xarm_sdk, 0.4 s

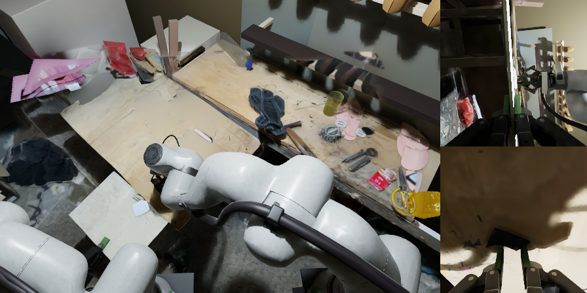R 441 180 15, 20 -22 -96, 76 65 1, 21. L 195 501 -22, 85 -52 4, -3 3 100, 4. Camera -1 52 1046, 48 1 -88, -3 -100 -2
right.set_servo_cartesian([440.5, 180.3, 14.8, 179.2, 17.2, 130.5])
right.set_gripper_position(213)
left.set_servo_cartesian([195.4, 500.8, -21.8, 87.5, 0.6, 58.3])
left.set_gripper_position(38)

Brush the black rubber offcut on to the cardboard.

right.set_servo_cartesian([405.7, 216.2, 0.1, 179.6, 16.1, 129.9])
right.set_gripper_position(218)
left.set_servo_cartesian([203.4, 488.2, -17.7, 87.4, 0.4, 57.1])
left.set_gripper_position(0)
